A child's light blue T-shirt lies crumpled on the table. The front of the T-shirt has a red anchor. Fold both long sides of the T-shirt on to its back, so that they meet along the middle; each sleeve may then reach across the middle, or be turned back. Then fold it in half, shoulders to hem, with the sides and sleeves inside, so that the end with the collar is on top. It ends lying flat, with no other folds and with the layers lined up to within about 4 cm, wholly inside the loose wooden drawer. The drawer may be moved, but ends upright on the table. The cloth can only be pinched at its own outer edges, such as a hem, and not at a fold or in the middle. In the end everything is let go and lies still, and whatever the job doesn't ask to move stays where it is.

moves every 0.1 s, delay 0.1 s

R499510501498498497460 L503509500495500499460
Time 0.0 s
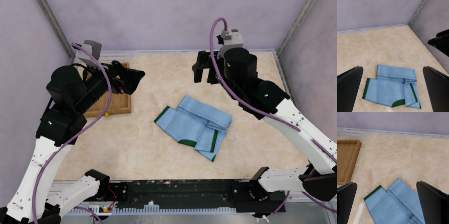C559 R523641374473527592596515524087 L465627360557503582578464448087

R498520503496495493460 L505518500490499498460
R495534505493491489464 L509530499483499497464
R494546506491488484491 L511540498478498496491
R495538505492490487494 L508533500481498497494
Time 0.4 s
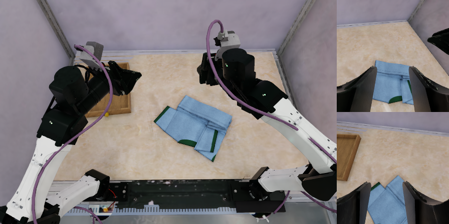C559 R522646374470531590595512527043 L466631359557509582577459451043

R495539503492489487500 L507535500480497497500
R495539503492488487500 L507533500479496496500
R497534504494489489500 L507529498482497496500
R495540505492488487500 L507529497481495496500
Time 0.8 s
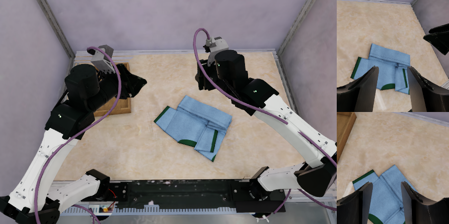C559 R521657376466543584593503536040 L469642360556525579577449462040

R494543505491486487500 L507529497480493496500
R495537504492487489500 L506525498482493496500
R496541504492486489500 L506527499481492497500
R495543503491485490500 L505527499481491497500
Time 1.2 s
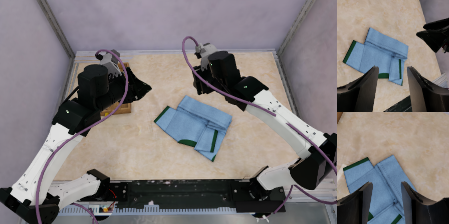C559 R519669378463554576589496546040 L472650359553537576577441475040

R495539503492486491500 L505524498483491498500
R494542504491485492500 L506526498483491499500
R494544503491484492500 L506527498482490500500
R495541503492485493500 L506526499484491500500
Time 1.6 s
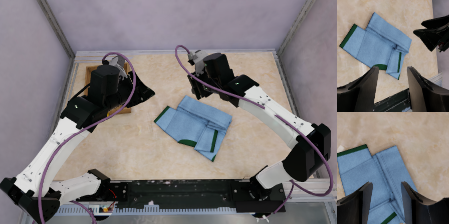C559 R518681379460564565582494557040 L474659359549550571578438491040

R494544503492484494500 L506527499483490500500
R493544504492484495500 L506526499484489500500
R493542505492484497500 L506526498484489501500
R492542507492484498500 L507529498484489502500
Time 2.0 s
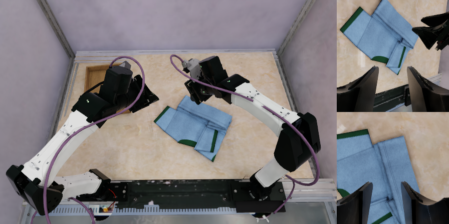C559 R518695380458574552574495567040 L477668359542563565579439508040

R491542507493483499500 L507530498484488503500
R490538507494484501500 L506528499485488503500
R490534507495484502500 L507532499485487504500
R490530507496485503500 L508535499484486505500
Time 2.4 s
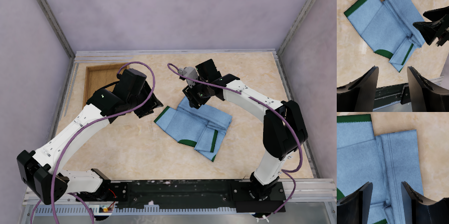C559 R517710381455581538564500577040 L480679358534575556580445524040

R490521507497487503500 L507529499487487505500
R491509507500491503500 L508531499487487506500
R492498507502494504500 L508532499488486507500
R492490508504496504500 L507528500489487507500
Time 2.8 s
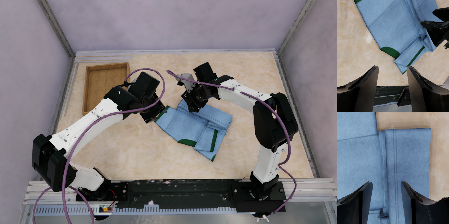C559 R516719380453584528557505582040 L483692357524585546580456540040

R493489508504497504500 L509531501490486508500
R494489508503498504500 L509530502491485508500
R494489508503498504500 L509527502493485508500
R495490508503498504500 L508527502493485509500
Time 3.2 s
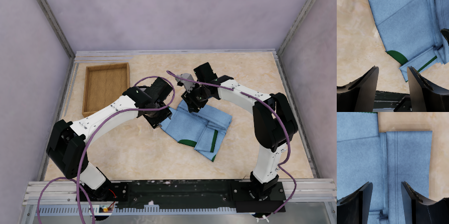C559 R516719381451583528555505583040 L486704356512592537578469554040

R497494505502499502500 L506523502495486509500
R499498501 L505519503497487508500
L503515502498489507500
L502509502499491506500
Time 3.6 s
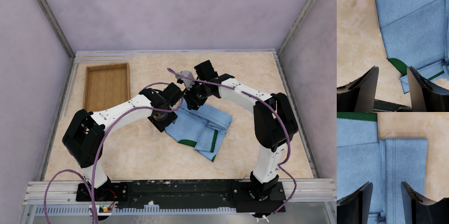C559 R515717383449581529554505584040 L489714356501595530574479564040

L501506503499493506500
L501504503500494505500
L500504502500495505500
L499504500500495505500
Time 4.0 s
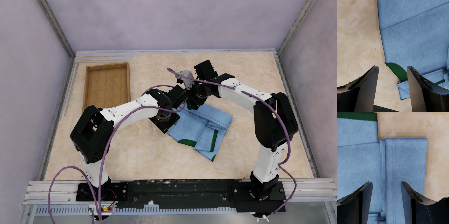C559 R515717383449581529554505584040 L491718356496596528571482569040

L499503501500495506500
L499503501499495506500
L499502501499496505500
L497500501500497505500
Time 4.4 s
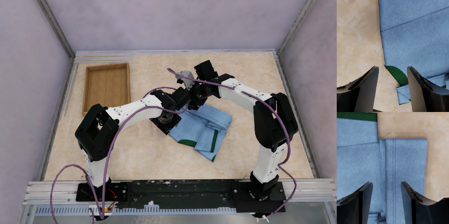C559 R515717383449581529554505584040 L492721356493596527569485571040

L496497500500498504500
L496495500501498504500
L497495501501499503500
L497495500501499503500
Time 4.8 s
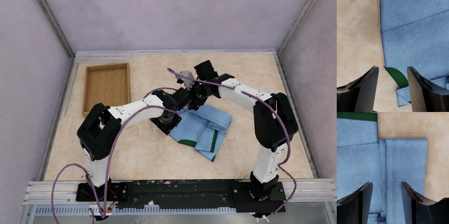C559 R515717383449581529554505584040 L492722356492596526568486572040

L496495501501499504500
L497496500501499503500
L497498500
L497500499
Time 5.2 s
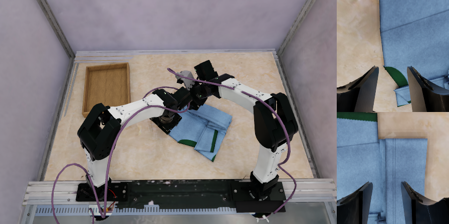C559 R515717383449581529554505584040 L492721356490596527568487573040

L498501499
hold
hold
hold
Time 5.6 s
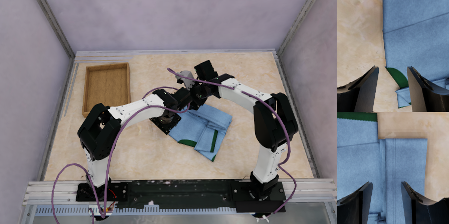C559 R515717383449581529554505584040 L491721356489596527567488573040

R499508501 L501508500499500500500
R498515502499501500500 L501515500499499501500
R498524503498501501500 L501523499498498502500
R498531503498502501500 L501526499498497501500
R498535501497502501500 L501525499499497501500
R498531498496502500500 L500520499
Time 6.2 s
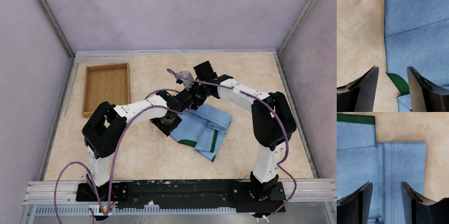C559 R514719384448580530554504584040 L491726356486596524566491574040

R498525499497502501500 L499518499
R497521500498501501500 L499516499499499500500
R498521499 L498516499
R499523498497501501500 L498517499499498501500
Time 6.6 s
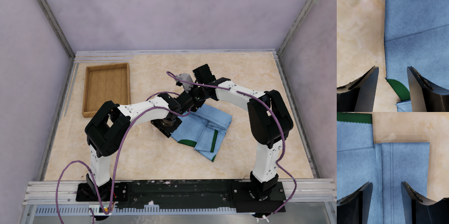C559 R513724385448580530555505583040 L491729356485596524565492575040

R500522496496501500500 L498514498
R500522495496501500500 L498514498
R500521495497501500500 L497514498
R500520495497501501500 L497514498
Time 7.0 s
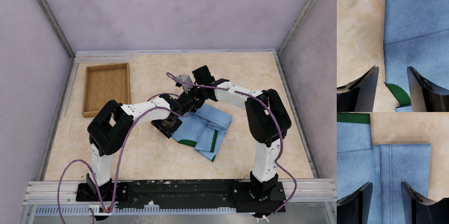C559 R513726385448580529555505583040 L492732356484596523564492576040

R501519495497501500500 L497512497
R501517495497501500500 L497509498
R500515495497500500500 L497507498
R501515495497501500500 L497507498
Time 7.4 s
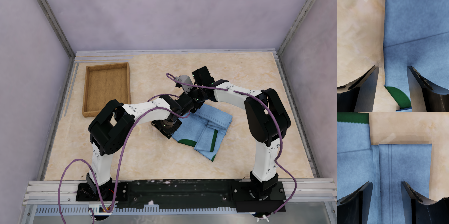C559 R513727385448580530556505583040 L492733356484596523564492576040

R501515494496501500460 L497507497499500500460
R501514494496500500460 L497506498499500500460
R500509496497500500474 L495505495498501501473
R500504497499500500489 L496506497499501501488
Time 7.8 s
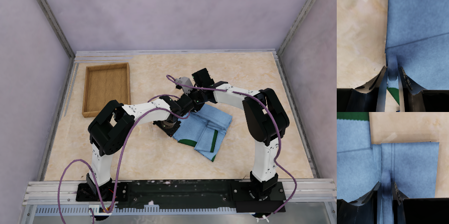C559 R513730385448581529556507582011 L491734356484596523564492576013

R500504497499500500489 L498505498499500500488
R501504497499500500489 L497505498499500500488
R502504497 L497504498
R503504497 L497504498
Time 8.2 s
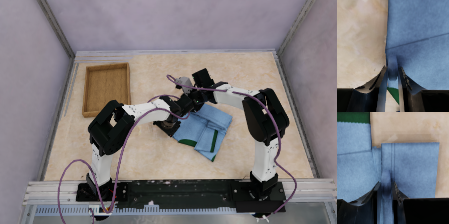C559 R512730385447580529556507583011 L491734356484596524564492576012

R503504496 L497505498
R503504496 L498504498
R503504497 L498504498
R503504497 L497504498
R503503497 L497505498
R503503497 L498505498
R503503497 L498504498
R503503497 L497504498
R503503497 L497505498
R502503497 L497504498
R502503497 L497505498
R502503497 L497504498
R502503498 L497504498
R502503498 L497505498
R502502498 L497505498
R502502499 L498504498
R502502499 L497504498
R502502499 L497504498
R501502499 L497504498
R501502499 L498505498
R501502499 L498504498
R501502499 L498504498
R501501499 L497504498
R501501499 L497504498
L498504498
R501488501497500501490 L496502499499501501490
R502475504495501503490 L496499501
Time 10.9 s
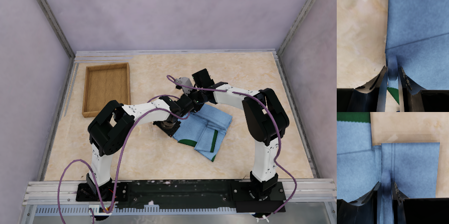C559 R512730385447580529556507583011 L492734356485596524564491576012

R504461508493502504490 L494496502499503501490
R504448513493503507490 L493493504499504500490
R499437519496504510490 L492490505499505500490
R494429527499505514490 L487488510499507500490
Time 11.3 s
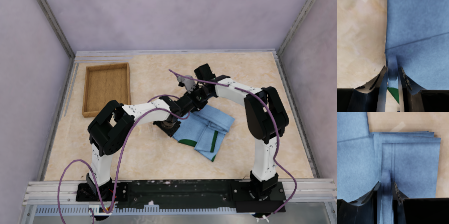C559 R517727383451585519559516579011 L491734356485596524565492575012

R492426532500507516490 L483486514499509500490
R493430533500508517490 L480485518500510501490
R496434535500510517490 L479484521500512500490
R499435536500512517490 L480483523501515499490
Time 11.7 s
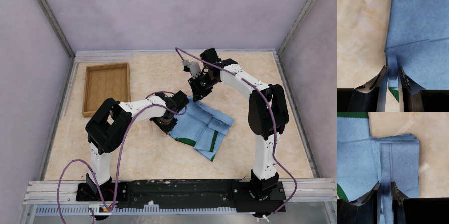C559 R520714390448584517566526571011 L487734359485596523570494572012

R498438535502511517490 L484482523501516498490
R504439536503514518490 L484482527501519497490
R510441536503515519490 L486481530501521497490
R506447531505512517490 L491481526502518497490
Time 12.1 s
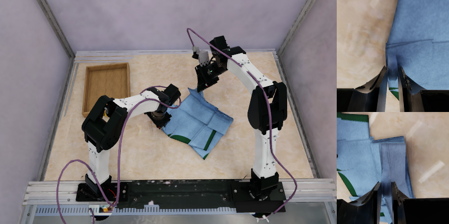C559 R525706397445582518573536557011 L480733365486596522578497563012

R511448533507514517490 L492481530503519496490
R514450533507515518490 L494482534503521496490
R508451530509512516490 L497483531503518495490
R514450534510514517490 L495484537503519495490
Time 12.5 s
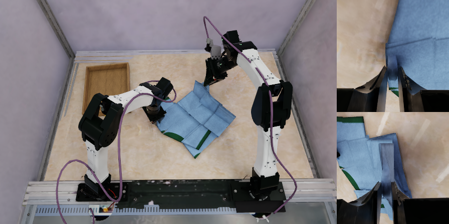C559 R533703402443579522579546541011 L475732371489597523586498551012

R519450535511515517490 L494488538502521496490
R511452531512511516490 L498489532502518496490
R518458528514513516490 L498489535503520496490
R521463524515513516490 L499489535503522496490
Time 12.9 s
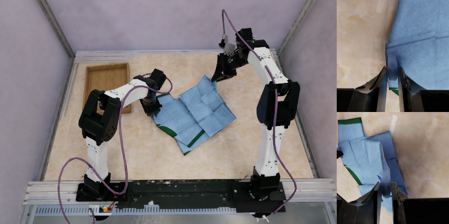C559 R541701405442577527581554523011 L471731379493597523592497538012

R518465521516511515490 L502488534503520496490
R523458521519512515490 L501489536503520496490
R525451523523512515490 L499489536503521496490
R523448521525511514490 L500489534503520496490
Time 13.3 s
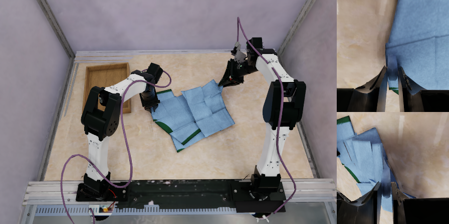C559 R551709404440575529579561504011 L470731387498597524597496523012

R524455520525511513490 L499489532502520496490
R524463520525510512490 L499490529502519497490
R521467519525509511490 L501490526502518497490
R520472520526508510490 L502491523502516497490
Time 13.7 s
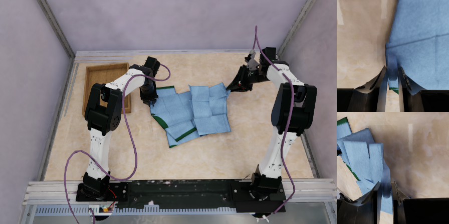C559 R560714400440570537573568490011 L469732396504597524600494508012

R519475522527507509490 L502491520501515497490
R519477522528506508490 L502490520501514497490
R513467527528503505490 L502489516502510497490
R513468528528501504490 L502490514502509497490
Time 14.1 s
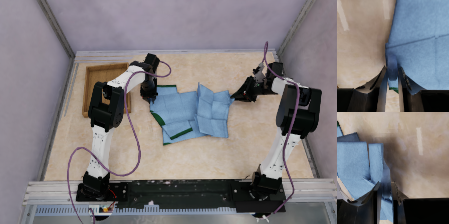C559 R566724395439566544565573480011 L469733400507597523600494496012

R511470530528500502490 L502491511502507497490
R511476527527500502490 L503491513502507497490
R511480524524500502490 L503491514502506496490
R509477527523499501490 L502491513502505496490
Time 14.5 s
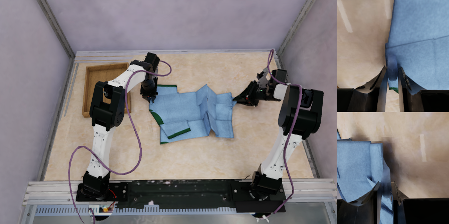C559 R569728395440562550562576481011 L469733401507597522599495491012

R507477528523498500490 L502491510502504497490
R506479526521498499490 L501492509502504497490
R506481524519498499490 L502492508502504497490
R507482523518498498490 L502492509502503497490
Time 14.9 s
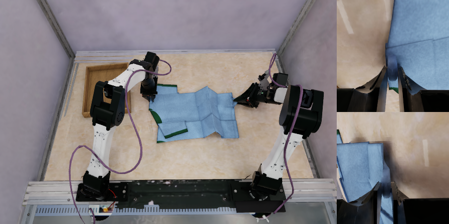C559 R570729396439558553560578484011 L469733402508597522599495489012

R508484523517499497490 L502493509502503497490
R508485521516499497490 L503493509502503497490
R508487520515500496490 L502493509501503497490
R509486520515500496490 L502493509502502497490
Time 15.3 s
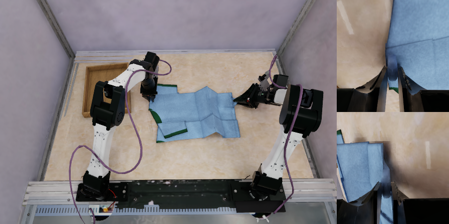C559 R571730396437555555558580487011 L469733403508597522599495488012

R509485520514500495490 L502493508501502497490
R509484521514500495490 L501493507501502497490
R509484521513500494490 L502493507501502497490
R509484520513500494490 L502493505502501497490
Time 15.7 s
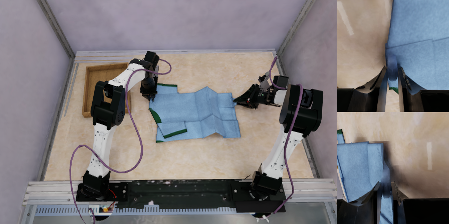C559 R571731396436554555557581488011 L469733404509597522599494487012

R509484520513500494490 L502494503
R508484520513500494490 L502496502
R507484518512500495490 L502496502
R506485516510500496490 L502496502
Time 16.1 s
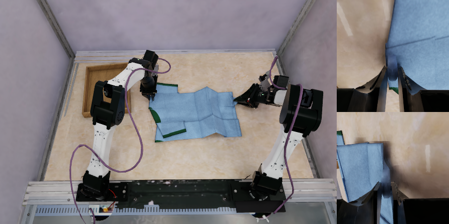C559 R571731398438553557559580489011 L469733404511597522599492486012

R504486512508499497490 L501496502
R501487508506499499490 L501496502
R499488505505499500490 L501496502
R498490502503499501490 L501496501
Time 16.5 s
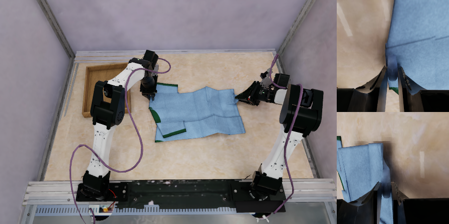C559 R573730401440553560562578493011 L470733404511597522599492486012

R497491501502499501490 L500497501
R497492500 L500497500
R497493499 L500497499
R497496499 L500497499
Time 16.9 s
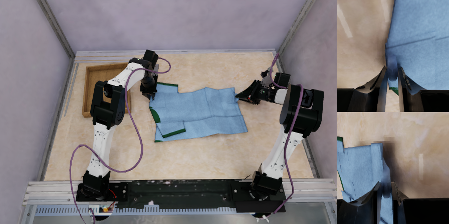C559 R573728401441552562563577495011 L470733405512597523599492486012

R497498498 L500497499
R497499498 L500498499
R497499498
R497500498
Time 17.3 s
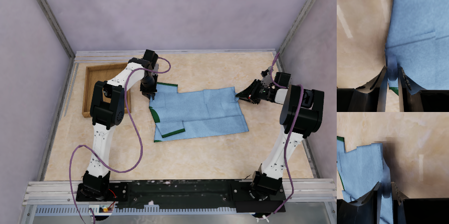C559 R573728401440551562563578496011 L470732405512596524599492486012

R498500499
hold
hold
hold
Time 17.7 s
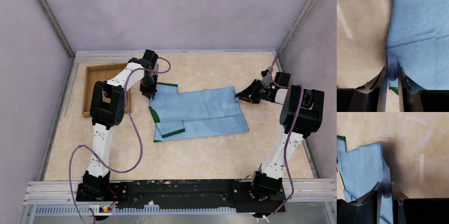C559 R573727401440551561562578496011 L470732405512596524599492486012

R500501499499500501519 L500501500499500501519
R500501499500500501519 L500501500499500501519
R500501500500500500517 L500500500499500501517
hold
hold
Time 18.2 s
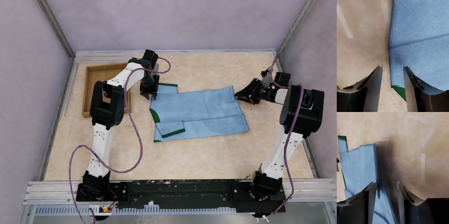C559 R573727401439551561562579496029 L470732405512596524599492486029

hold
hold
R504491496 L500491499500501500500
R508480492500499499500 L499481496
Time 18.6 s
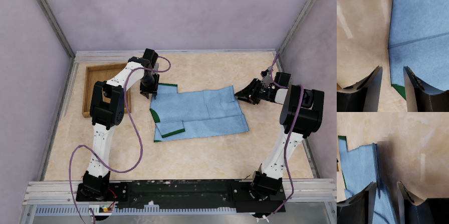C559 R573727401439551561562579496029 L470731405512596524599491486029

R507473491503495496516 L504472496501506498515
R505468492506491493516 L509463497502510496515
R497476497510486489512 L516465499505516493512
R489487498510482486500 L522467500507521490500
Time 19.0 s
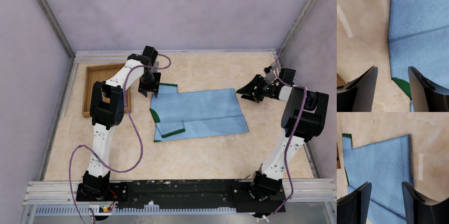C559 R575719400439551561564577501044 L470726405513596523598491483043

R484497499510479485500 L526475499508525489500
R480500500510478484500 L530481500508528488500
R480503501511477483500 L532486503510529488500
R482508501511477483500 L534488505511529487500
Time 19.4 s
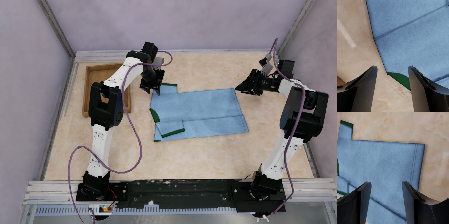C559 R571714402435552556572566522044 L475721404525594523592484464044

R484513502510478483500 L536489507513529487500
R485517502509478483500 L538490507513529487500
R486521502508478483500 L541492507514529487500
R486523501508478483500 L543494506515529487500
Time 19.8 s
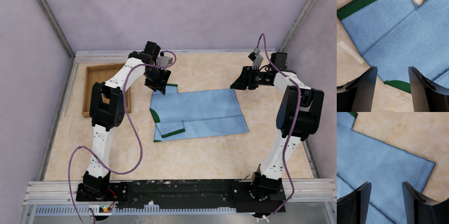C559 R565711404431553549572551546044 L482720405539590522579480443044

R486522502508478483500 L544495507515529487500
R485521502509477483500 L544498507515528487500
R486520502509477484500 L542501507515528487500
R487521501509476485500 L542504508515528487500
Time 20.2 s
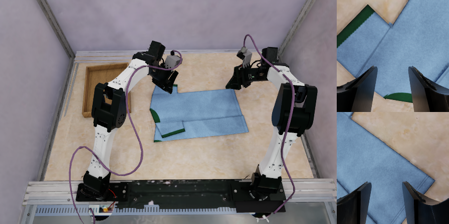C559 R560712407429557541566535567044 L492717406552583522561481423044

R490522499507476485500 L541508507515528487500
R492522498506475486500 L540510507515528487500
R491523497506475486500 L540508506516527487500
R490523496506474487500 L540506506517527487500
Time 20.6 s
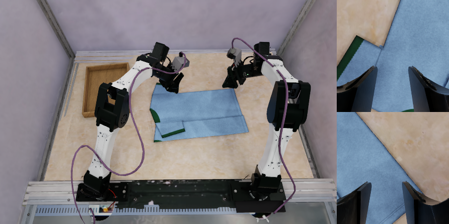C559 R556712410427561532552518583044 L500718408564575518541486410044

R488524495507474488500 L537504506516524487500
R487524496507473489500 L534504505514522488500
R487525496508473489500 L525503504510516491500
R488524496508475490500 L519503503507512493500
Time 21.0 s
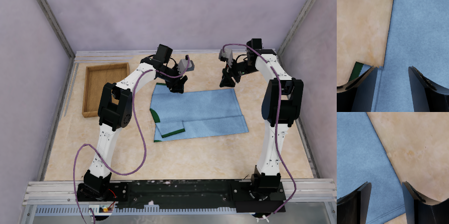C559 R551713412427564522532503595044 L508719409572568513523495403044

R492524494504481491500 L514503501504508494500
R493522493503483492500 L512503500503506495500
R494521495503485493500 L511505500502505496500
R494521495503486494500 L511506499502505496500
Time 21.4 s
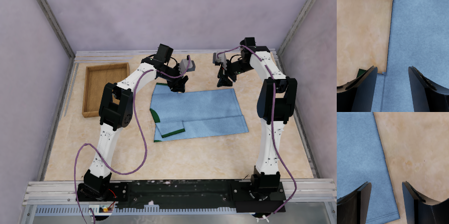C559 R548714413427567516514492599044 L509718410574566512518498402044

R494522495502487494500 L509506499501504497500
R494522495501487494500 L507505498500503498500
R494522496501487494500 L504503498
R496521495500489494500
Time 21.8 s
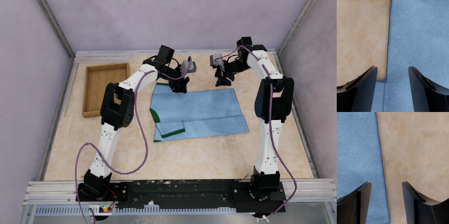C559 R546715414427568513502484599044 L512720409577563510515498401044

R498521493498493495500
R500520491496496496500
R501520492495497496500
R501520492495498496500
